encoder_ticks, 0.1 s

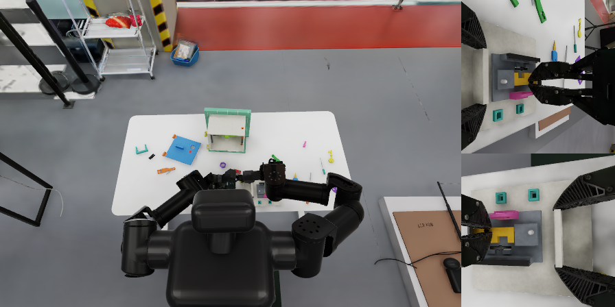R joints -56 -48 89 -123 29 76 80, 352 -220 31, 0 -13 -99, 100 2 0, 4. L joints -22 24 -51 -90 7 16 -44, 361 -126 13, 2 -86 -50, -100 -2 0, 70. Camera -122 -30 1256, 49 1 -87, 1 -100 -1
1409,1502,3059,653,2377,2918,2957,4,1794,2317,1462,1019,2125,2235,1545,70

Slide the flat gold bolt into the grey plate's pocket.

1407,1503,3060,652,2378,2920,2959,18,1794,2316,1462,1019,2125,2235,1545,29
